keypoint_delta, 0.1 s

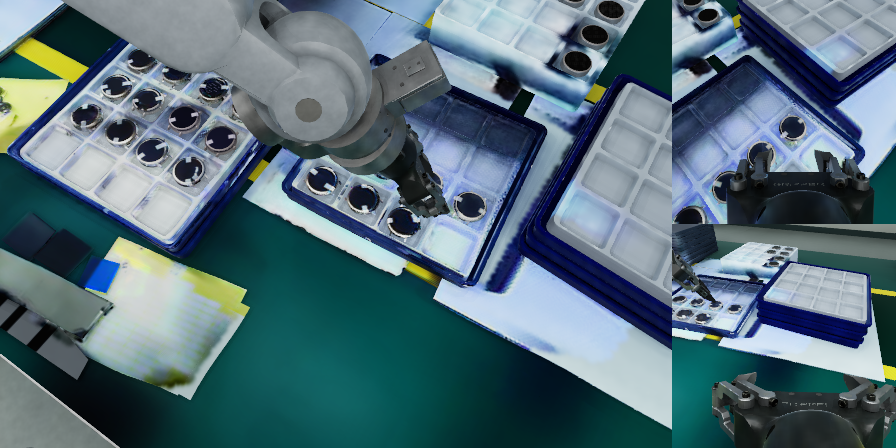R 252 485 -43, 26 60 76, 95 -3 -30, 102. L 127 562 316, 51 85 14, 27 0 -96, 53. Camera 650, 0 90 44, 100 0 0

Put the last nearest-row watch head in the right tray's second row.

L495499496497500504500500496
